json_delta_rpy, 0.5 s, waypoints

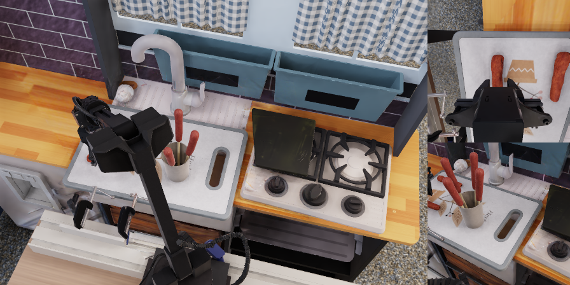R 239 236 38, -1 -1 -100, 100 0 -1, 30. Camera -223 -94 878, 54 11 -84, 22 -98 1

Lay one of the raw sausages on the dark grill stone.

{"arm": {"position": {"x": -3.9, "y": 2.5, "z": -21.9}, "rotation": {"roll": 0.2, "pitch": 0.1, "yaw": 0.0}, "grip": 0.55}}
